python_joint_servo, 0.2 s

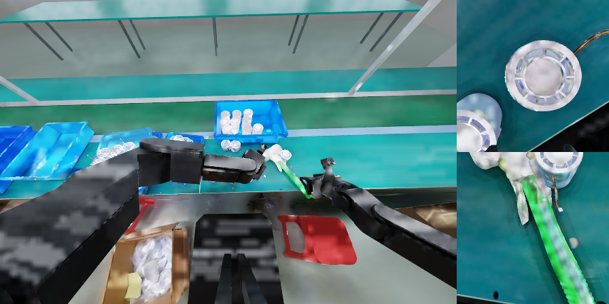R joints 19 55 31 -119 -45 -32 27, 380 -298 183, 63 12 -77, 17 -98 -1, 58. L joints 46 -5 -99 90 55 57 -67, 433 -66 140, 16 -5 -99, -59 -81 -6, 33. Torso joints 0. Base. Camera 215 24 692, 50 1 -87, -1 -100 -1
right.servo_j([0.332, 0.968, 0.541, -2.080, -0.786, -0.555, 0.466])
right.gripper.move(0.058)
left.servo_j([0.808, -0.082, -1.736, 1.566, 0.966, 0.989, -1.171])
left.gripper.move(0.033)
torso.move(0.000)
base.move(0.000, 0.000, 0.000)

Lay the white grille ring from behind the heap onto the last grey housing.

left.servo_j([0.781, -0.155, -1.736, 1.695, 0.914, 1.071, -1.140])
left.gripper.move(0.039)
